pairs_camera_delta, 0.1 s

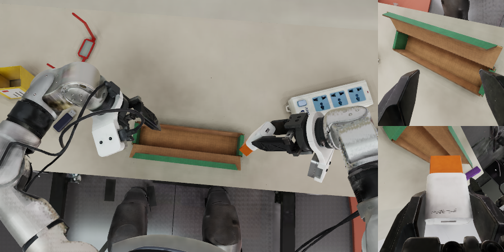R 131 16 688, -73 9 67, -52 56 -64, 39. L -89 14 733, 52 45 73, -86 31 42, 60. Camera 852, 0 -19 -98

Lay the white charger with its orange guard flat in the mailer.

R: position x=-34 y=+2 z=-2 rotation rx=-2.1 ry=-6.1 rz=-3.1 grip=-11 | L: position x=+5 y=+0 z=-11 rotation rx=-4.8 ry=+5.0 rz=-3.4 grip=+12
